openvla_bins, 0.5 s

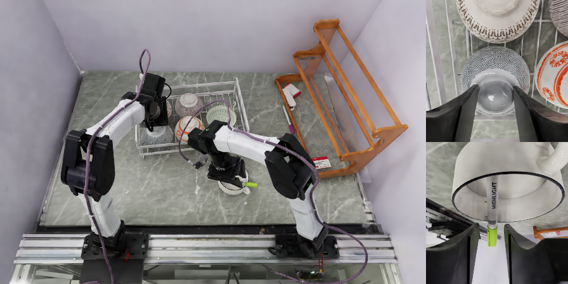R 91 131 971, 26 58 77, 34 -81 48, 34. L -208 -67 1028, -9 0 100, 99 -8 9, 47. Camera 967, 4 -52 -85

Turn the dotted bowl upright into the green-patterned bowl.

110 77 100 132 73 199 96 145 85 78 128 130 126 1
